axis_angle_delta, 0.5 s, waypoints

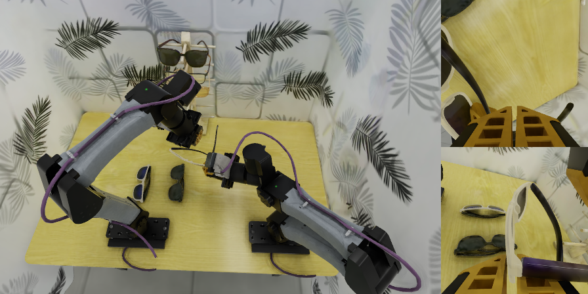R 152 8 179, 30 90 -31, 92 -20 33, 4. L 216 40 237, 18 -31 -93, 87 -38 30, 0. Camera -195 -49 871, 52 2 -86, 4 -100 0

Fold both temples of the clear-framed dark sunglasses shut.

right rotation: -0.22 -0.03 -0.98 0.5; gripper: 0.0
left position: 0.4 -7.4 2.4; rotation: -0.76 0.59 -0.27 12.4
